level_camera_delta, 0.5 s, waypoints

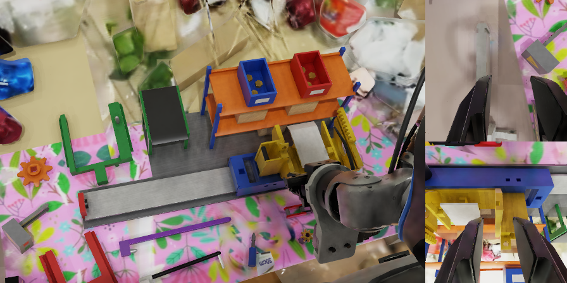R 183 613 258, -12 86 50, -97 0 -24, 26. L -240 633 159, -12 87 48, 99 10 6, 35. Camera 715, 9 89 45, 100 -10 0

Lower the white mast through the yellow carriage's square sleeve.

R500500499500500500501 L487500477497484498501
